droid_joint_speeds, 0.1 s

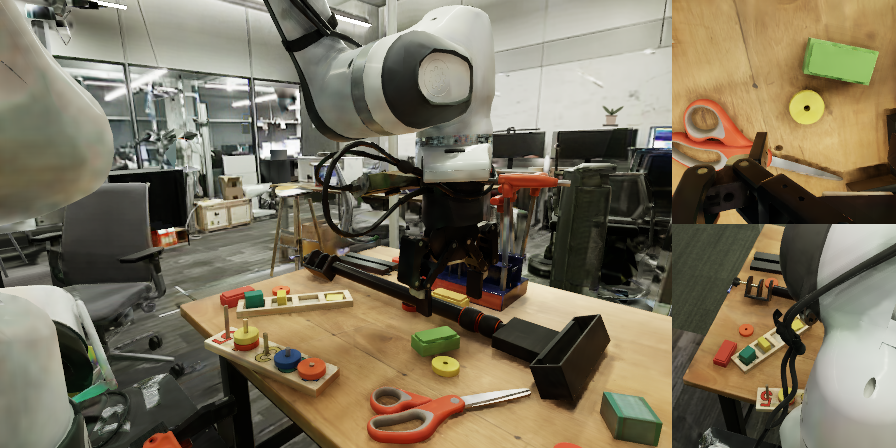R joints -50 -2 44 -147 0 147 94, 452 -52 90, 2 0 -100, 98 -18 2, 82. Camera 58 -302 301, 62 75 -21, 77 -64 -3

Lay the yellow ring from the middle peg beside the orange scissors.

[-0.01, 0.00, 0.00, 0.00, 0.01, 0.00, -0.01, 0.00]
